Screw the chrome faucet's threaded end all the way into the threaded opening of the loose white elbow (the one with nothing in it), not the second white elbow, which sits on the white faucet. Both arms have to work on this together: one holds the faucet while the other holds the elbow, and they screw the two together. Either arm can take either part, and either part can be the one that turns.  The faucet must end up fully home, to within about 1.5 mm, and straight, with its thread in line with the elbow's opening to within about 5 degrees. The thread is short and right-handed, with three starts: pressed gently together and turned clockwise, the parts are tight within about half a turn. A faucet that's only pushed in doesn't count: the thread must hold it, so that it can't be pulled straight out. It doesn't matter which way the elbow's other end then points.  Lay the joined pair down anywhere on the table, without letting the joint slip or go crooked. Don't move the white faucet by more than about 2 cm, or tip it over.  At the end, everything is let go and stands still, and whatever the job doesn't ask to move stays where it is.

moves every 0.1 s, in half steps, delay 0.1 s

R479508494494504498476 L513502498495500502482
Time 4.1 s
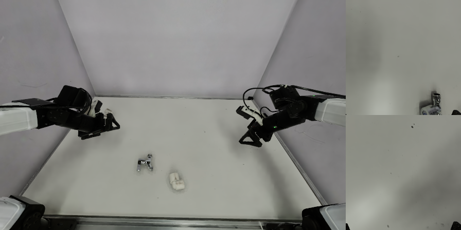C542 R577615351462586533565500576095 L437614353535581547591459502095

R458518492491508495476 L525506496488500504482
R425530479486516491484 L547510493479500512488
R399540473483524488500 L561502496474498514500
R393542468488532487500 L570492495474496518500
R394538469493540485500 L566494487474492520500
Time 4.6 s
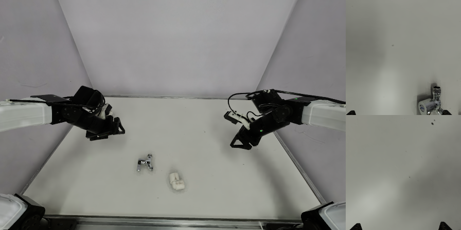C542 R562620345468591525567502574071 L448618351532588535594466502077

R402530465502546488500 L559500477474490525500
R403524461508548490500 L555504471475490529500
R405516456514548496500 L552504468478490532500
R407516452519548500500 L548504466482490534500
R411512447523548506500 L543506462485490535500
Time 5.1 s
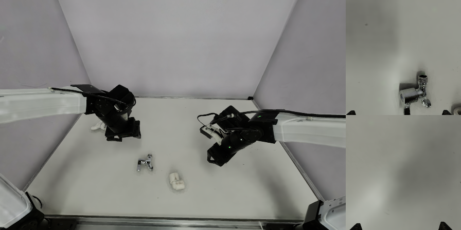C542 R541626331481594529578496563071 L463620346517596521598482504077

R412512443526546511500 L538506460487490536500
R416508438528546516500 L536508458491492537500
R417506434531544522500 L534510459493492538500
R421504429530542530500 L531512456497494539500
R422500426532540535500 L528514457501494539500
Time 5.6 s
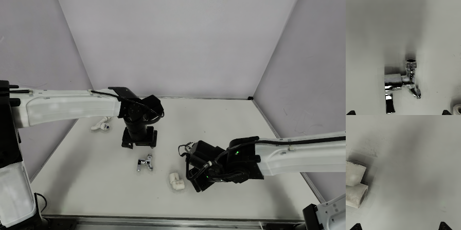C542 R524631312483589543587493549071 L475624338498599514600502502077

R437496439529536538500 L516512461502494535500
R449496452525532537500 L509508469504494531500
R467490484520526528500 L495498485505494521500
R481488506514522520500 L487490500505492515500
R490486517512516513500 L483484507505492510500
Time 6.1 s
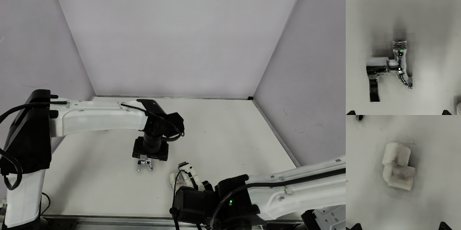C542 R516632300476581553592502538071 L480628330484598515599516500077

R492486516511510510500 L485484507504494508500
R491488514510508508500 L489484507504494506500
R493488514509506505500 L491486507504494506500
R494492511507504505500 L492488506502496505500
R495494507506502502500 L494494504
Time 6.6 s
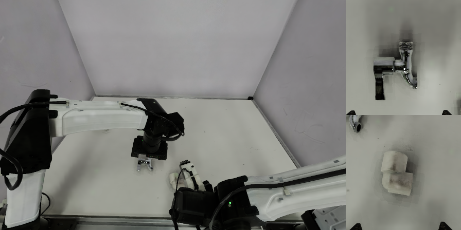C542 R516631301477579557594503534071 L480626331482597516598518503077

R494494504 L493500502
R497498501 L496504501
hold
R496498499
R496498499
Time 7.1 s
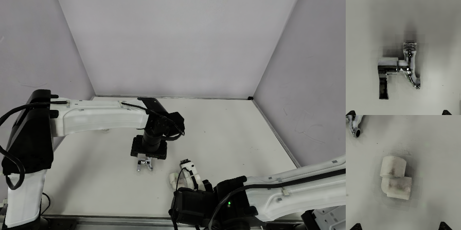C542 R515631302477578559594503534071 L479626331480597516598520503077

R496498499
R496498499
R496498499
R496498499
R496498499
R496496499
R496498499
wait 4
R495508507497504501500 L496514505
R490516517499508502500 L492528510
R475530536499520502500 L480550520496498499500
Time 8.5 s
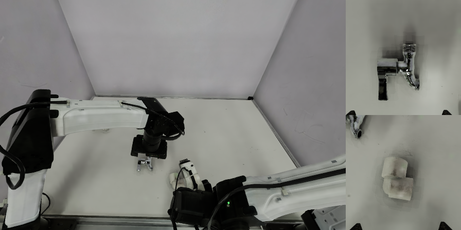C542 R514632302477578559594503534071 L479627332481597516598519504077

R464536549499526502500 L470564523493498502500
R468526548499526504500 L476554519494500500500
R481524546501520504500 L487552512494502500500
R495522538502514505500 L495548502494504498500
R495524537503510503500 L497548497494506498500
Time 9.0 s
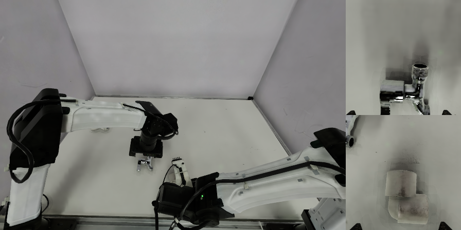C542 R509638308483579559597503523071 L475635337480597515598519507077

R494524536503508503500 L493546495494504500500
R494516530503506503500 L493536495494504500500
R492510527502504505500 L495530496
R493508525 L494528494496504499500
R494508523 L492528493496504501500
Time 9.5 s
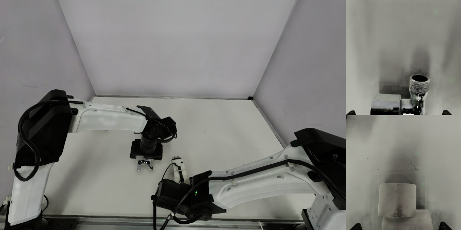C542 R508643312484578560598504520071 L474641338480597514598519507077

R496512522 L492530493496504501500
R499514521 L494528494496504501500
R498512518 L492526493496504501500
R499508515 L493520491495504502500
R500504511 L493514491495504502500
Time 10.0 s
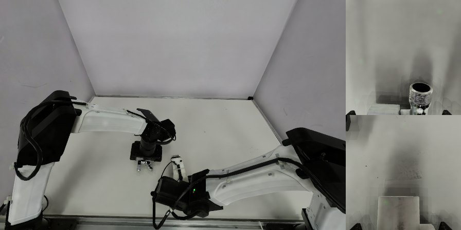C542 R507645314484578561598505519071 L473644338481597515598518507077

R501502509 L493512489495504502500
R504500508 L493510489495504502500
R504500508 L493510489495504502500
R504502508 L495508490
R503502503 L496506492
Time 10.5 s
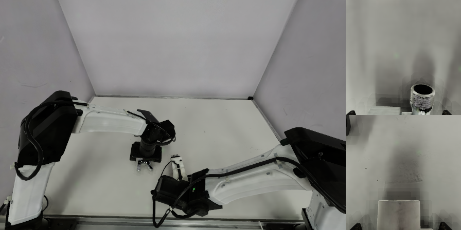C542 R507645315484577561598505520071 L473645338480597514598519505077

L498504495
R503502499 L499502496
R503502497
R503502497
R503502497
R503502499
R503502499
R503502499
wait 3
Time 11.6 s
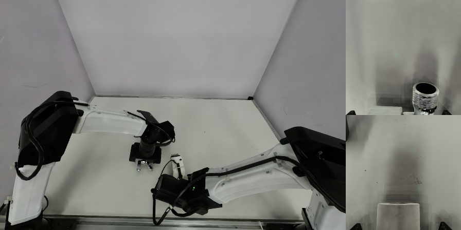C542 R507645316484578561598505520071 L473645337480597513598519504077

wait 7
R500500500500500500460 L500500500500500500460
R500500500500500500460 L500500500500500500460
R500500500500500500460 L500500500500500500460
R500500500500500500460 L500498500500500500460
R500500500500500500460 L500498500500500500460
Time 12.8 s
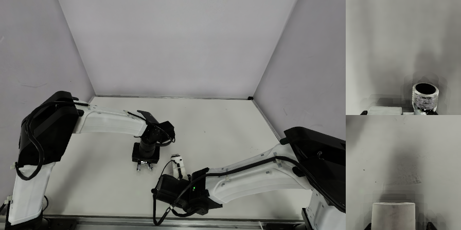C542 R507645316484578561598505520048 L473645337480597513598520504055

R500500500500500500460 L500498500500500500460
R501488503496486501490 L503494497500496489490
R504478506491472501490 L509488493501492479490
R508464513492446506490 L520470480499486455490
R508448520495426509490 L530454470499478432490
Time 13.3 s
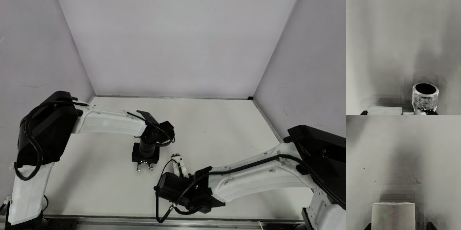C542 R509645317480580556596504528048 L472645336483598513599516505055

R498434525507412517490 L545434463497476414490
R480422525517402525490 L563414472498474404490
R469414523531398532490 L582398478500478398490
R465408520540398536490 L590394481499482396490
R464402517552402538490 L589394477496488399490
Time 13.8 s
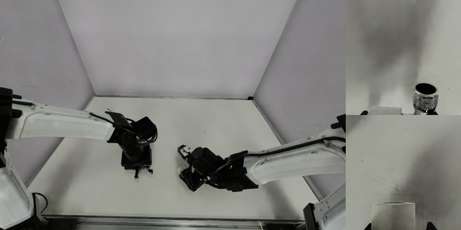C542 R517639323452577541572508568048 L475636326525596507595474518055

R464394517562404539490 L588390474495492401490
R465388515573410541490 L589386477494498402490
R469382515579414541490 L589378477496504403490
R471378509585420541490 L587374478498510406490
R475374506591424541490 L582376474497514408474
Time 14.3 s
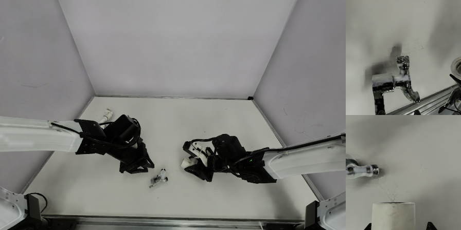C542 R518630329425557533534491594048 L485624318566575503573436524015

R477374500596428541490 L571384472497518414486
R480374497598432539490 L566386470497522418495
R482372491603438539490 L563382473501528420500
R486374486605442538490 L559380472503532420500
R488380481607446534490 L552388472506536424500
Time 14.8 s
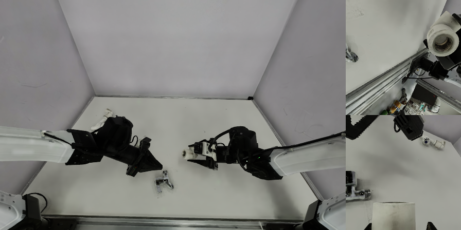C542 R518615331408529525507449586048 L496612313589544491545414523000

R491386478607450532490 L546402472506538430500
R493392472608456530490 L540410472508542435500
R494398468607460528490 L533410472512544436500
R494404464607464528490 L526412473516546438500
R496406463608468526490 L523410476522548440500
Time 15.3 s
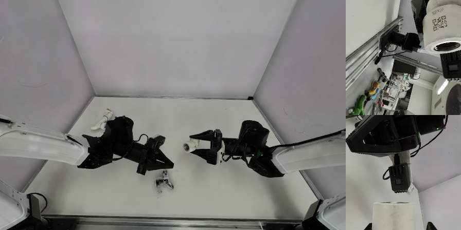C542 R518600328401505512501411546048 L504605309594517472523405519000

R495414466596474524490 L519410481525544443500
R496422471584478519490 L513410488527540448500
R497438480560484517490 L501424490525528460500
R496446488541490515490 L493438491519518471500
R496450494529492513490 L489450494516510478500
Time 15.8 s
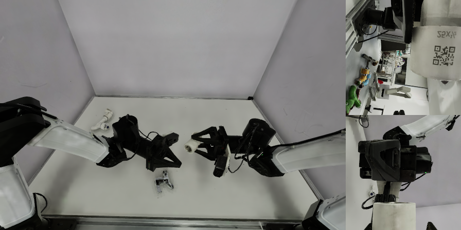C542 R518593324400496501504401509048 L508599307589500454507401512000

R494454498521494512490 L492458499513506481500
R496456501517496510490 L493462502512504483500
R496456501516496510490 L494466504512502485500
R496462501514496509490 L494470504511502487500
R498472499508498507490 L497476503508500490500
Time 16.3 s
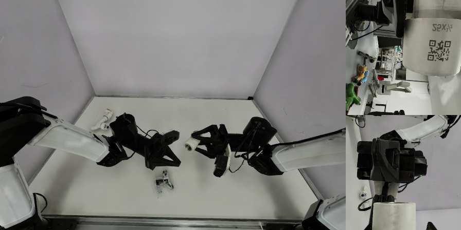C542 R517590323400492498508400502048 L507596307588498452502400508000

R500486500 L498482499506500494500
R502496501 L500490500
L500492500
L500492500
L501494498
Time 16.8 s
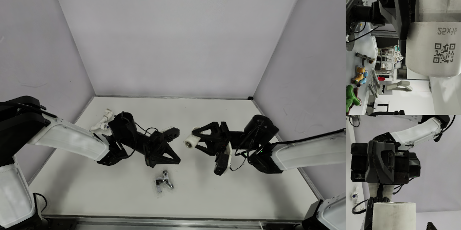C542 R517588323401490497510400499048 L507594307588496452499400506000

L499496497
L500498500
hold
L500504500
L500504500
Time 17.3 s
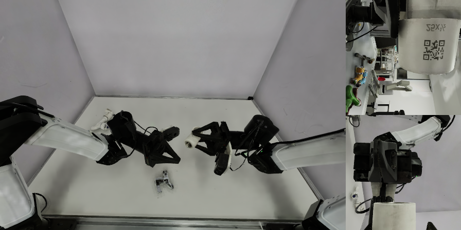C542 R517588323401490497510400499048 L507593307588496452499400506000

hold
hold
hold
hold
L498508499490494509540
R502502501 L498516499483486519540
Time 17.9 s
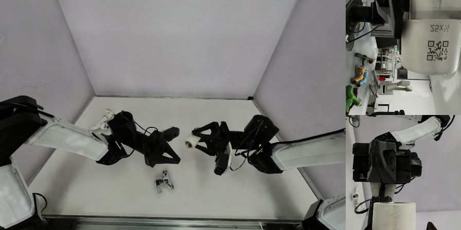C542 R517588323401490497510400500048 L507594307588497452499400506005

R505500504 L496532501472472537540
R510500508 L492550499462462554538
R517498512 L492570497461456569533
R522496516 L494584498461454580517
R526494518 L492600499468454590500
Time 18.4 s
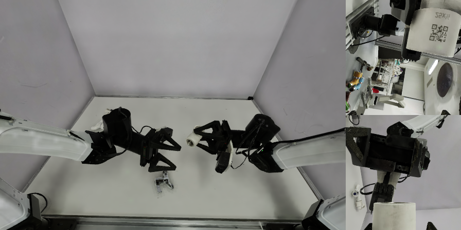C542 R519588325400490499510400500048 L506592308594508467515403520076

R527492518 L490604503474456597500
R526490518 L487594506484458598500
R526488516 L480592503492462601500
R524486515504494501490 L470594500499466604500
R524486515504496501490 L464598500505472606500
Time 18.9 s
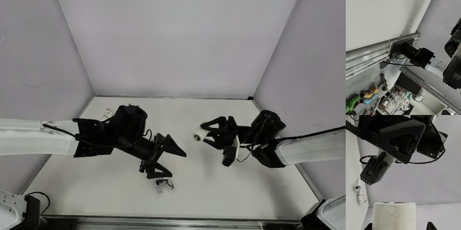C542 R525587330400491500509400501048 L507600308583555489554425537076

R521488514 L460610500510476610500
R517492512 L451618500515480614500
R514494509 L445612499522486612500
R510494508 L442600501527492609500
R504498506 L439592504532498607500
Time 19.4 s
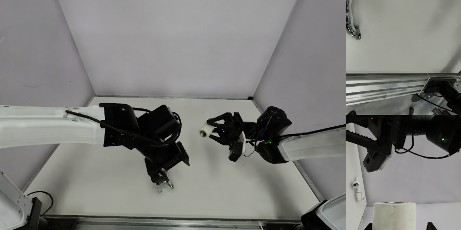C542 R530585332400490498510400500048 L507611307542591503584460537076

R501500504 L436586507534502606500
R499502504 L433584508540508603500
R498502506 L431578509542512602500
R498502506 L433566510538514590500
R497502508 L435554509535516580500
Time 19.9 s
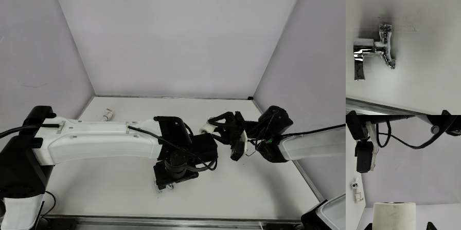C542 R530584332401490497510401499048 L505623308495597523596498527076

R496504505 L442534509525510560500
R498506506 L452518510517506542500
R499508504 L463510508511502527500
R499506502 L470510506507502522500
L475514504506502519500
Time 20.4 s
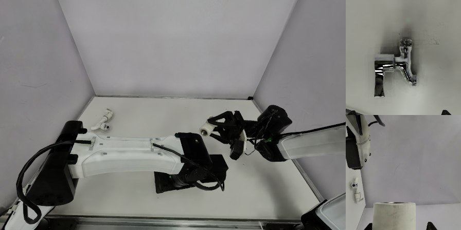C542 R530585333401490497510400500048 L501626308479593531596513524076

L478514503507502517500
L483516500505500515500
L488516498502500511500
L492510497502500507500
hold
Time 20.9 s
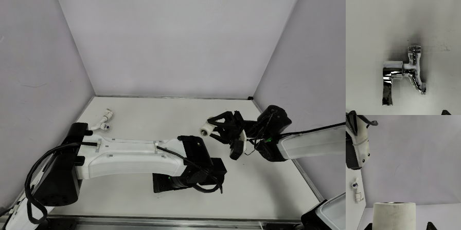C542 R530585333401490497510400500048 L498628309472590534595521523076

L501496498
L503498499
hold
hold
hold
hold
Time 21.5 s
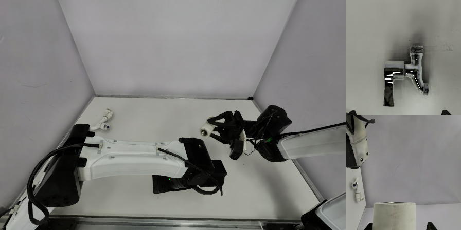C542 R530585333401490497510400500048 L498628309472590534595521523076

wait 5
L498510506
L493522513
L489542526
L481554536
L487540538
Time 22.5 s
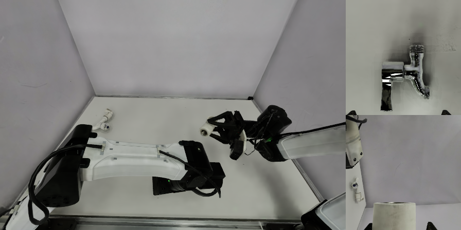C542 R530585333401490497510400500048 L496633309471589534595522524076

L488534538
L492528533
L488530528
L489524526
L491516526
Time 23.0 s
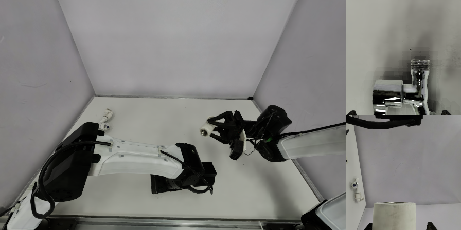C542 R530585333401490497510400500048 L495641313471590533595521524076

L491512524
L490510522
L488512521
L486514521
L486512521
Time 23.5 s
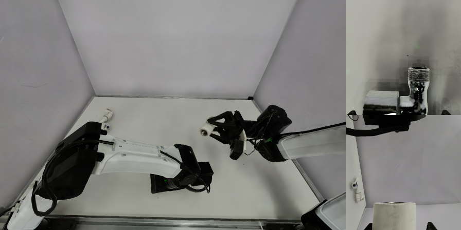C542 R530585333401490497510400500048 L494644315472590533595520524076

L489506519
L490502517
L488500515
L488498515
L486498514
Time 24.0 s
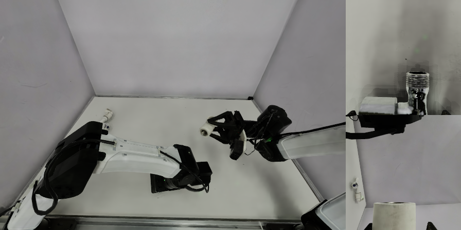C542 R530585333401490497510400500048 L494645316473590534595519524076

L486498514
L487498512
L491498507
L497500503
hold
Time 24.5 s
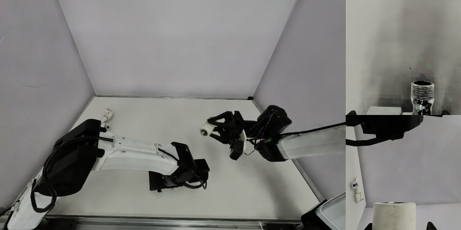C542 R530585333401490497510400500048 L493645318473590534595520523076

hold
hold
L501500498500498500460
L501500498500498500460
L501500498500498500460
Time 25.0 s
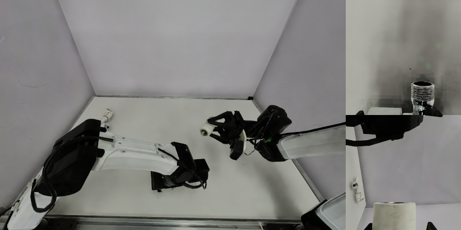C542 R530585333401490497510400500048 L492645318472590534595520523055

L501500498500498500460
L501500498500498500460
L501500498500498500460
hold
hold
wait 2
